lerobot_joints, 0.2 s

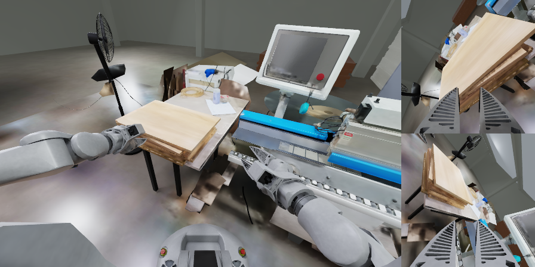R joints -134 -17 -8 -154 -53 -23 21, 195 -151 265, 93 20 -30, 36 -52 78, 44. L joints 88 79 17 -133 -24 43 7, 361 288 233, 87 -10 -49, -48 -45 -75, 45. Base. Camera -225 26 665, 81 -1 -59, 0 -100 1
{"right_j1.pos": -134.0, "right_j2.pos": -16.8, "right_j3.pos": -7.6, "right_j4.pos": -153.7, "right_j5.pos": -53.4, "right_j6.pos": -22.5, "right_j7.pos": 21.1, "right_grip.pos": 37, "left_j1.pos": 88.2, "left_j2.pos": 79.3, "left_j3.pos": 16.5, "left_j4.pos": -133.4, "left_j5.pos": -24.2, "left_j6.pos": 42.7, "left_j7.pos": 6.7, "left_grip.pos": 37, "forward.pos": 0.0, "left.pos": 0.0, "turn_left.pos": 0.0}

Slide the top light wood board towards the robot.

{"right_j1.pos": -131.7, "right_j2.pos": -18.7, "right_j3.pos": -8.2, "right_j4.pos": -152.5, "right_j5.pos": -55.2, "right_j6.pos": -22.4, "right_j7.pos": 22.5, "right_grip.pos": 38, "left_j1.pos": 78.9, "left_j2.pos": 75.8, "left_j3.pos": 22.6, "left_j4.pos": -130.0, "left_j5.pos": -15.3, "left_j6.pos": 43.4, "left_j7.pos": -1.7, "left_grip.pos": 38, "forward.pos": -0.2, "left.pos": 0.0, "turn_left.pos": 0.0}
